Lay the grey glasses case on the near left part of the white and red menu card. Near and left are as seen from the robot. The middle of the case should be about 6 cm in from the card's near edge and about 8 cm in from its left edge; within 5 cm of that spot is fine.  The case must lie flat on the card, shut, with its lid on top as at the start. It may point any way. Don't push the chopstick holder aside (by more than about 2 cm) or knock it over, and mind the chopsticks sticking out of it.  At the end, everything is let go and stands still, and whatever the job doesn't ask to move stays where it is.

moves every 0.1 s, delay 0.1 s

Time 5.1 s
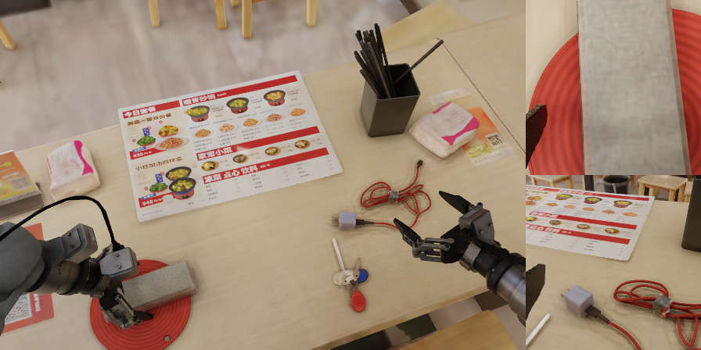C557 R563703369448530580584502554100e621707224 L449736342545588517535501406100e385658244

L501501500500499500460
L501501500500499500460
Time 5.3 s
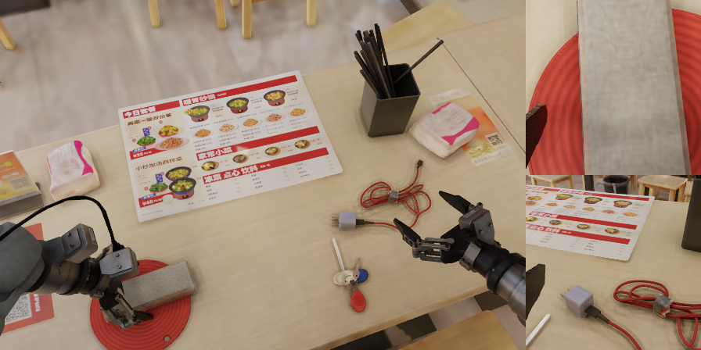C557 R563703369448530580584502554100e621707224 L449736342544588517535501406096e385658244

L501500499500500500460
L500500500500500500472
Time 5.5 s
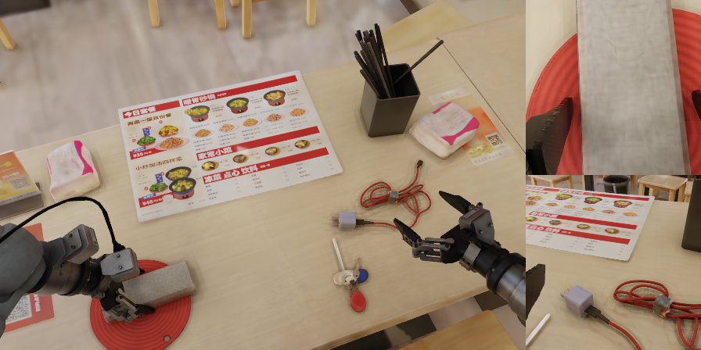C557 R563703369448530580584502554100e621707224 L450736342544588518535501406066e385658244

L500500500500500500484
L500500500500500500487
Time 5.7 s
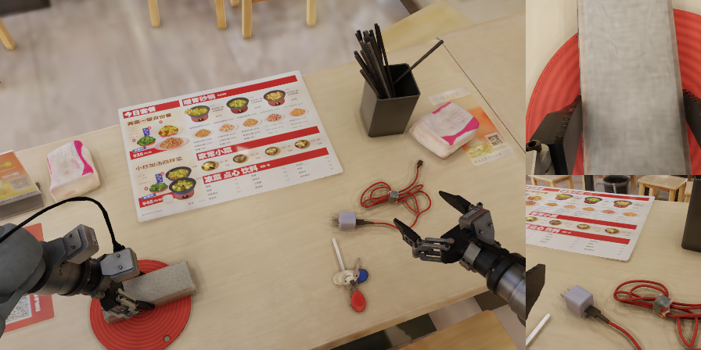C557 R563703369448530580584502554100e621707224 L450736342544588518535501406058e385658244

L500500500500500500487
L500500500500500500487
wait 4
L500485503
L500470506
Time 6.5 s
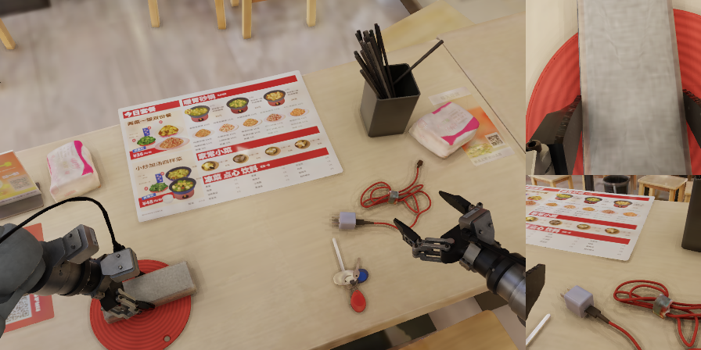C557 R563703369448530580584502554100e621707224 L449736342544588517535500406058e385658244

L501467522
L502474533
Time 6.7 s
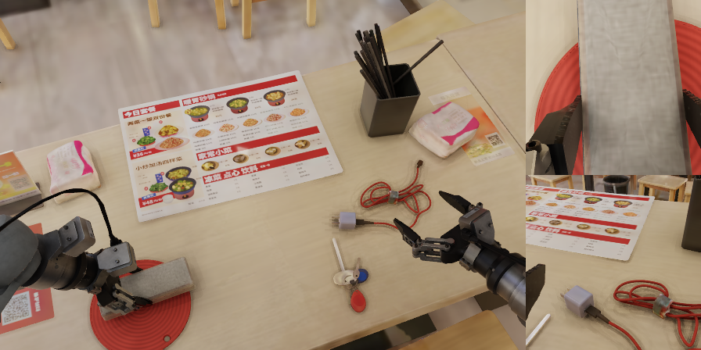C557 R563703369448530580584502554100e621707224 L449730343544588517535500406058e385656246

L502481536
L500488538
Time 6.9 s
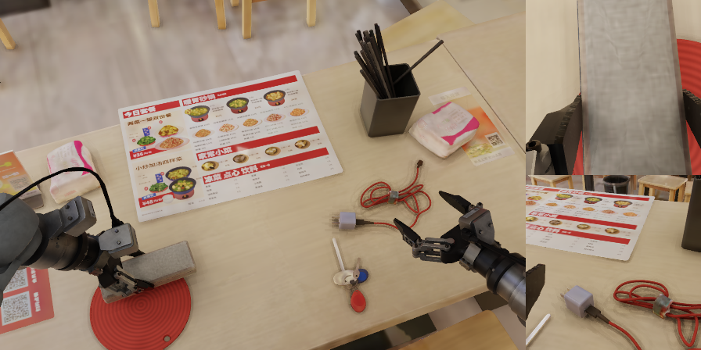C557 R563703369448530580584502554100e621707224 L450726349545588517535500406058e386655251

L500494540e513490534
L500498540e515490535
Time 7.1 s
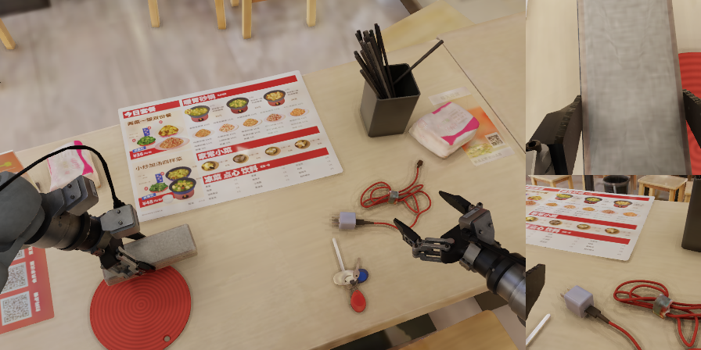C557 R563703369448530580584502554100e621707224 L451724356545588517535500406058e389654257

L497499528
L498499527
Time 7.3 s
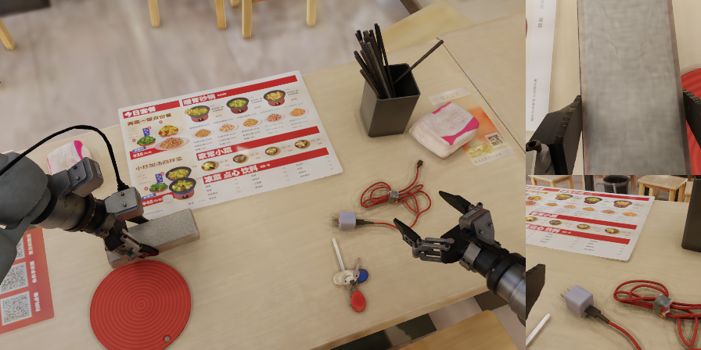C557 R563703369448530580584502554100e621707224 L451724363545588517535501406058e391653263

L500499532
L502498539
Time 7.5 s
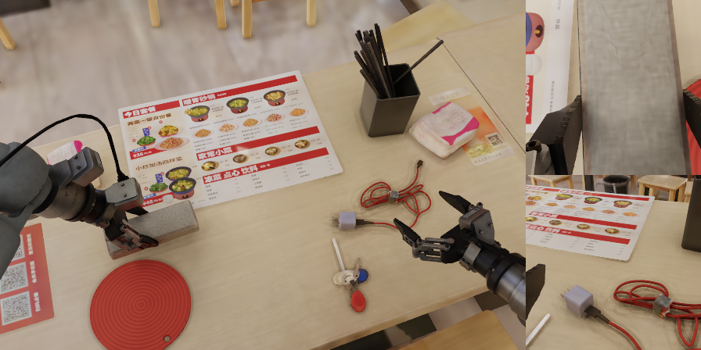C557 R563703369448530580584502554100e621707224 L451724368545588517535501406058e394652268

L499499528
L498500528
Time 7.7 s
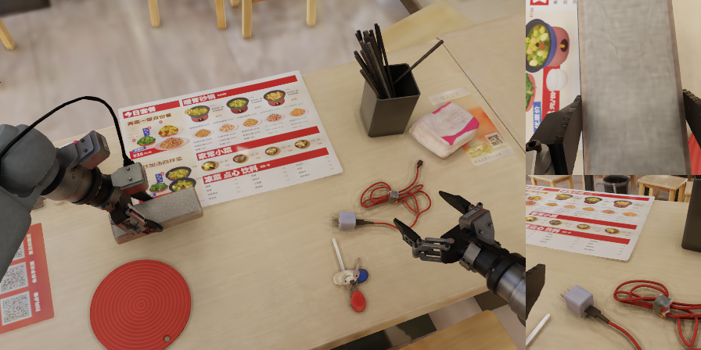C557 R563703369448530580584502554100e621707224 L452724375545588517535501406058e398652274

L499501533e523492529
L502501539e531492535
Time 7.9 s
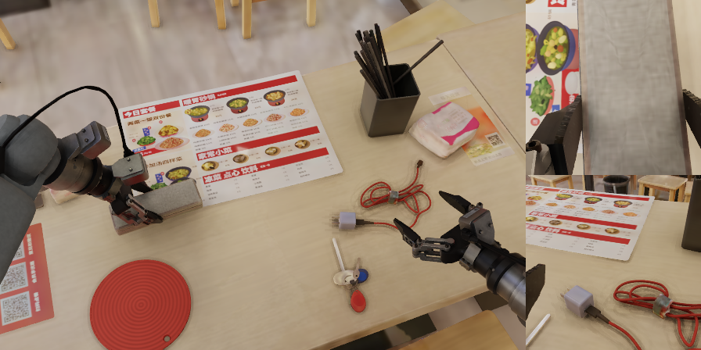C557 R563703369448530580584502554100e621707224 L452724380545588517535501406058e401652279

L498500527
L501508523
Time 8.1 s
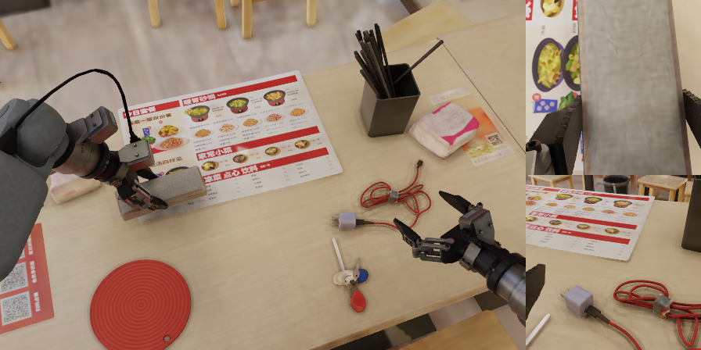C557 R563703369448530580584502554100e621707224 L453725387545588517534501406058e407651285

L506514523
L510517522
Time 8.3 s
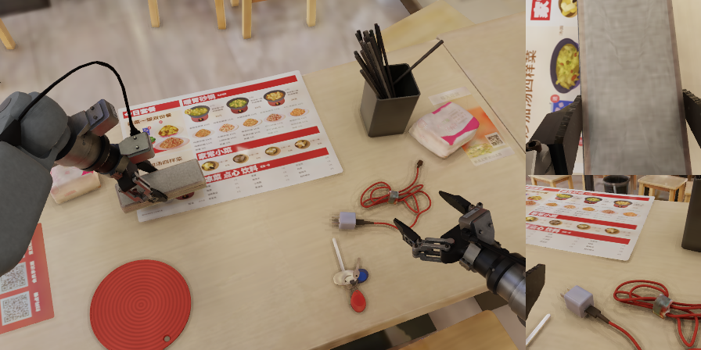C557 R563703369448530580584502554100e621707224 L453726392545588518535501406058e411651289

L506514518
L500507511
